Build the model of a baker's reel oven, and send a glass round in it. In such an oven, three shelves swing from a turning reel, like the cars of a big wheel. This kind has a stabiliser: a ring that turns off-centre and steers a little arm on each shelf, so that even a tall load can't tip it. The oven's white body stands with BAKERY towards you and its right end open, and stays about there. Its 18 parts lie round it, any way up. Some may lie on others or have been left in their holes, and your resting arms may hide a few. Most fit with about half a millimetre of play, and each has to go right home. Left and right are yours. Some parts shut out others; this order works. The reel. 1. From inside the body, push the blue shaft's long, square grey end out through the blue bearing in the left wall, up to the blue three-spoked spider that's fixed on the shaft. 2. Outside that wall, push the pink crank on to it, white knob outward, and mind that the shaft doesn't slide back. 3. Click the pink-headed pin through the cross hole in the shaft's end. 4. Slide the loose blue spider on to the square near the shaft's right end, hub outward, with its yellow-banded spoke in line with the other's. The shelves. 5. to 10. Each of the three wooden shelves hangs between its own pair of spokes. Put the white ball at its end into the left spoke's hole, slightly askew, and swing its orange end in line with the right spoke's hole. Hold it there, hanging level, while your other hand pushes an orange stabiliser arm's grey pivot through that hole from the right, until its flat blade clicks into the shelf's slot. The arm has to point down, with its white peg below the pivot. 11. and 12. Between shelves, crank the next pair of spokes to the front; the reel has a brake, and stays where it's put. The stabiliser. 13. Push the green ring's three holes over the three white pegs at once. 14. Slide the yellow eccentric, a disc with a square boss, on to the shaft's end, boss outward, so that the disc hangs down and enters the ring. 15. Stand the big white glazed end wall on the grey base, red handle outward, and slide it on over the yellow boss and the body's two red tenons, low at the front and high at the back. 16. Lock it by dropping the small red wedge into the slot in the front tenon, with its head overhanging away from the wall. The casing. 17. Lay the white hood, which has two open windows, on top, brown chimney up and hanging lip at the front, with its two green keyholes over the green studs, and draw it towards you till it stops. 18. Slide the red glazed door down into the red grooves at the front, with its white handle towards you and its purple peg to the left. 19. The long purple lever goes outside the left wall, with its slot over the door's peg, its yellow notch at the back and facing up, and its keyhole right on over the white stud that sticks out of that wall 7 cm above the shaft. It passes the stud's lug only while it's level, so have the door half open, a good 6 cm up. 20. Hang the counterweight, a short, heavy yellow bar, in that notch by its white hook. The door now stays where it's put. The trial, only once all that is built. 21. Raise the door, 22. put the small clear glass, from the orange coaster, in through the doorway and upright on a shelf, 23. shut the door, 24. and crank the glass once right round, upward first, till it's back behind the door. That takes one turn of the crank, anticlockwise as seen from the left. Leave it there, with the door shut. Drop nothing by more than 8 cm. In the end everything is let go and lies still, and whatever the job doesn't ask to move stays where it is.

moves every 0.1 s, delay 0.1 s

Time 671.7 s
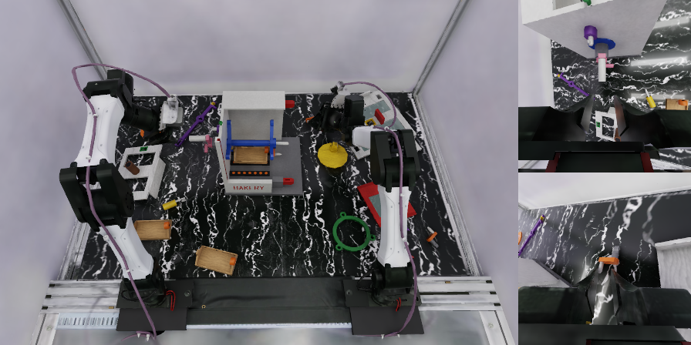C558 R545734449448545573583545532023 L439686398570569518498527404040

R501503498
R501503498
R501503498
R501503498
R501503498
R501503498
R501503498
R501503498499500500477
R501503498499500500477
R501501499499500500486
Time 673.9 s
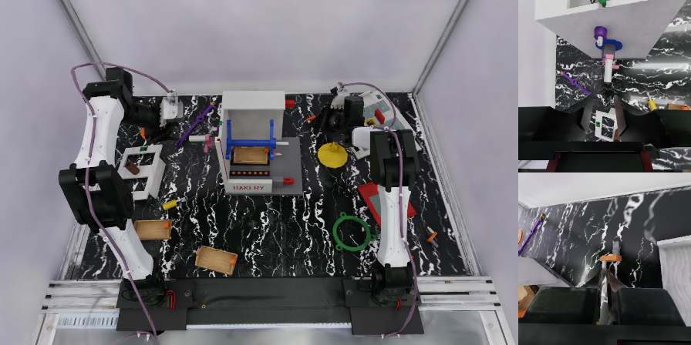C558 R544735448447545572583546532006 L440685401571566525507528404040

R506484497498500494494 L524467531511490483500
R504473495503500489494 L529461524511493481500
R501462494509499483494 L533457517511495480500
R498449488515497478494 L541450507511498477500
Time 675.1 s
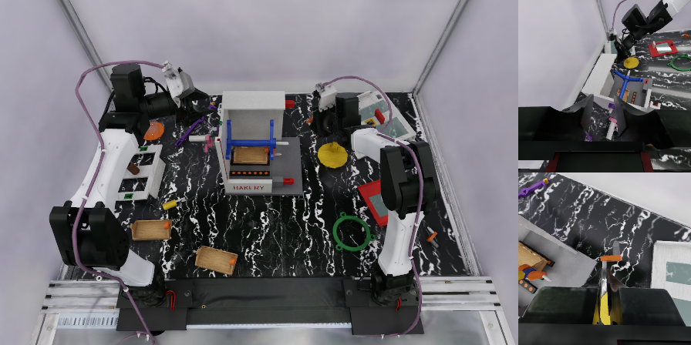C558 R540716428457554573587502549006 L468655399590517539534529410040

R498440480521496483494 L532450463509514483500
R502451489518498487494 L523461473508511487500
R502455487516498488494 L521469470507511489500
R500457483516497488494 L521474468506512489500
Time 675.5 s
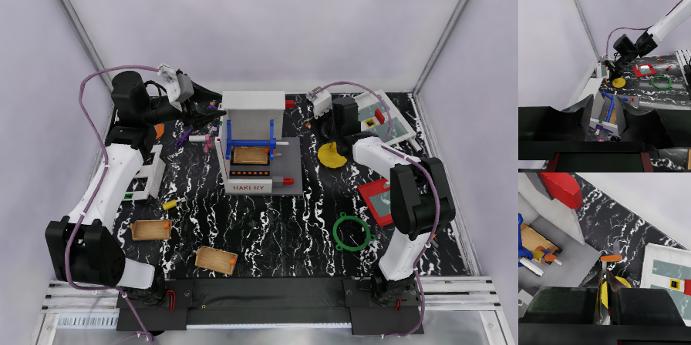C558 R539706419460551576582484555006 L477645389596501529527528408040

R498456477517496487494 L523478463505513489500
R493450474519494489494 L524479457506514489500
R489446476521493491494 L523481455506514489500
R490449479520493492494 L520484458506513490500
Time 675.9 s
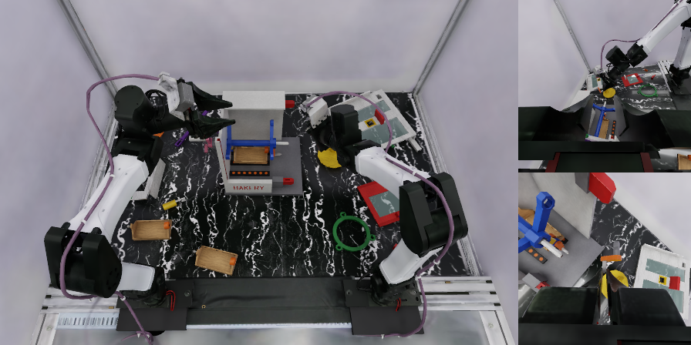C558 R537702410459550577576472559006 L483642378598492516518526405040

R487452482520492493494 L518487458505513490500
R484453484521491494494 L516491457504514490500
R484455487521491495494 L514494460503513491500
R480451487524489495494 L513494458503513492500
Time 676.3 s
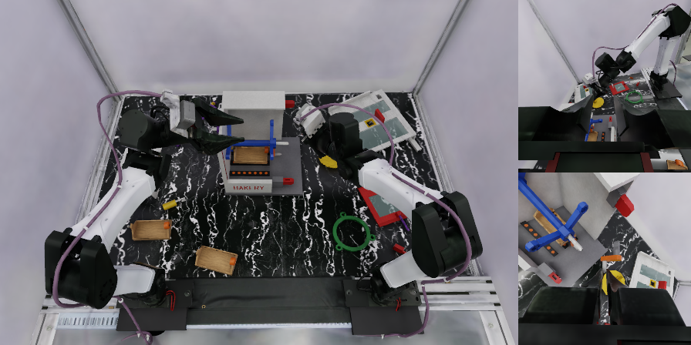C558 R533696401454545576567461563006 L489642365599485502506525403040

R476444487528487495494 L512494457503513492500
R473439485531485495494 L508495469502509494500
R471436483533483495494 L505496483502504495500
R472436480534483496494 L501495496502500496500
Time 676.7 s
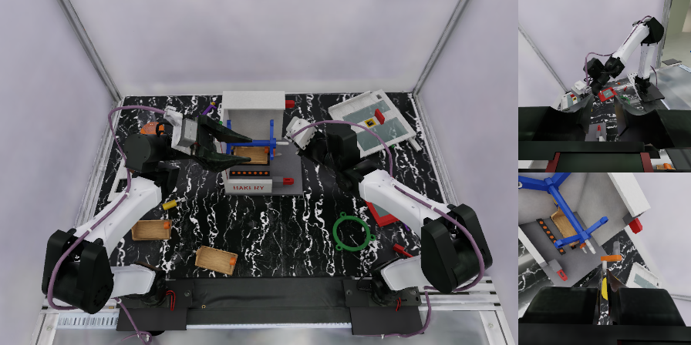C558 R526691394446538575554447566006 L493643354598481490495525403040

R472437477533483497494 L501496500501499497500
R479446483527488499494 L501495501501499497500
R479445480527488500494 L502495502
R480445477528488501494 L502495502
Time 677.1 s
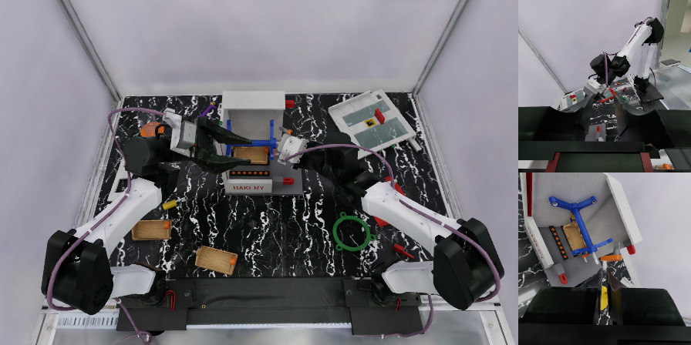C558 R519683387436528571539432562006 L492643353597480489495526404040

R484451481524490502494 L502495502
R482448475526488502494 L502496502
R482445473527488503494 L502497503
R486452477523491504494 L501498504
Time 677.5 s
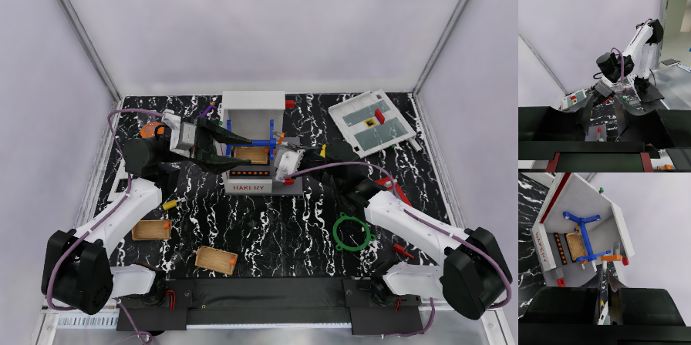C558 R515678381428520567529422555006 L493642352597479488494528404040

R485452472524490504494 L501499505
R487451470524490505494 L501500504
R490457476521492505494 L501501504
R491455474521491506494 L500501502
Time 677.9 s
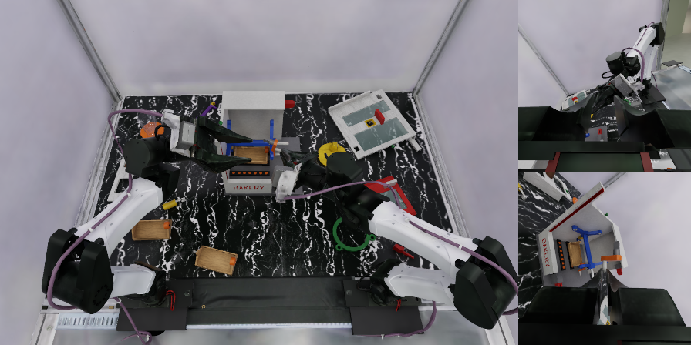C558 R510674372421513560521414547006 L493641353597478490496528404040

R493455477520493507494
R493458474520492507494
R494461479517494507494
R497461482516495508494
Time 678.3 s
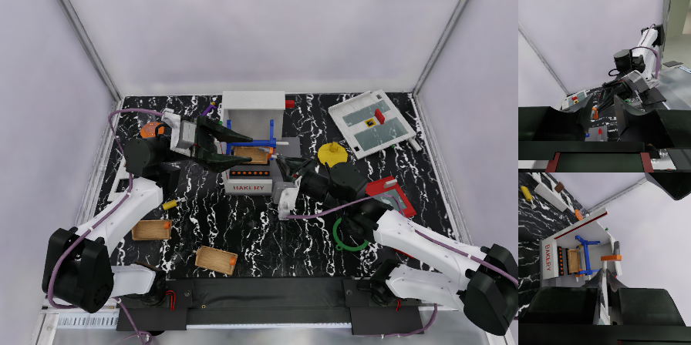C558 R508670365416507554517410540006 L493641353597478490496527404040

R498463485515496508494
R498465484514496507494
R498464485513497508494
R499464487513497508494
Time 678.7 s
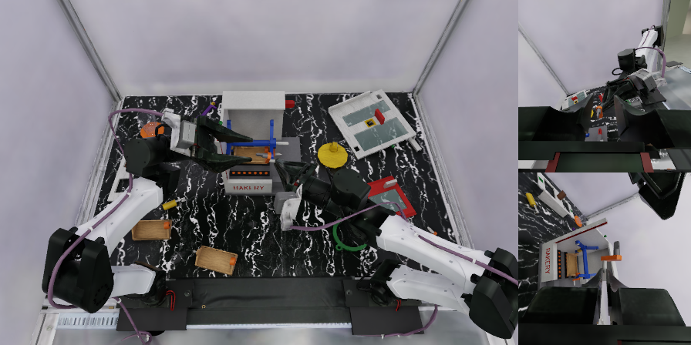C558 R507669361413504550516408535006 L493641353597478490496527404040

R500466488512497508494
R500467488512498508494
R500467487512498508494
R500468490511498508495
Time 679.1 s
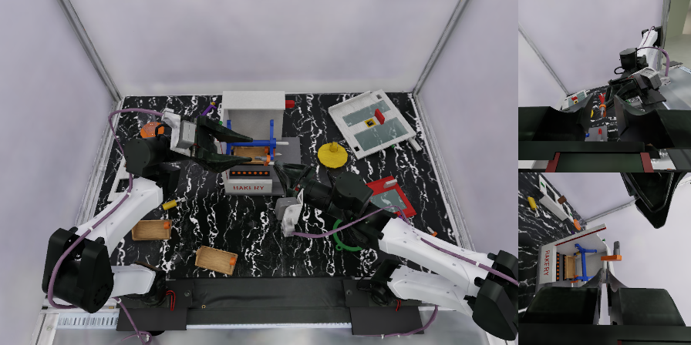C558 R506667358412502547515406531006 L493641353597478490496527404040

R502468494509500508494
R503469497508500508495
R503470497508501508494
R503470497508501508495
R503470498508501508495
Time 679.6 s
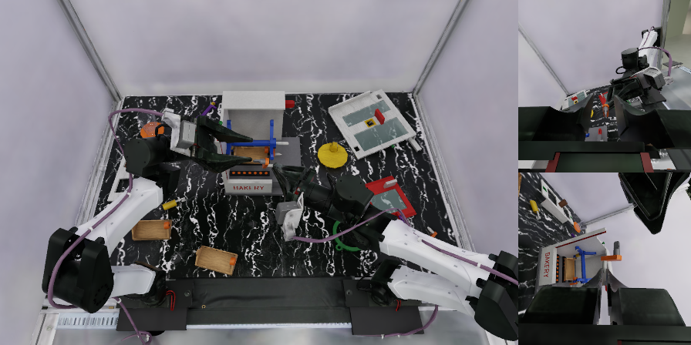C558 R505667357411500546515406529006 L493641353597478490496527404040

R502472497507500507495
R501478498505500505495
R500485499503500503494
R500490501
